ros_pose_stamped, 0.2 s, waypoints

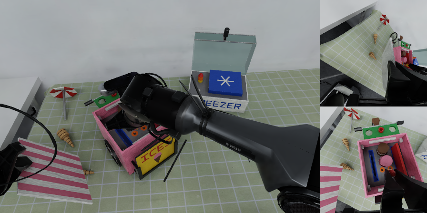R 353 94 171, 45 23 -86, 44 -90 -1, 19. L 206 305 225, 69 -3 -72, 51 -68 53, 5. Camera 17 9 606, 66 3 -75, 0 -100 -5
right_pose: {position: {x: 0.3531, y: 0.0941, z: 0.1714}, orientation: {x: -0.940, y: -0.219, z: -0.254, w: 0.064}}
right_gripper: {position: 0.0187}
left_pose: {position: {x: 0.2056, y: 0.3046, z: 0.2255}, orientation: {x: 0.852, y: 0.366, z: 0.336, w: 0.165}}
left_gripper: {position: 0.0049}

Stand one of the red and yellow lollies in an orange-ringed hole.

right_pose: {position: {x: 0.3539, y: 0.0991, z: 0.1630}, orientation: {x: -0.938, y: -0.221, z: -0.259, w: 0.063}}
right_gripper: {position: 0.0152}
left_pose: {position: {x: 0.2056, y: 0.3044, z: 0.2257}, orientation: {x: 0.852, y: 0.366, z: 0.337, w: 0.165}}
left_gripper: {position: 0.0000}
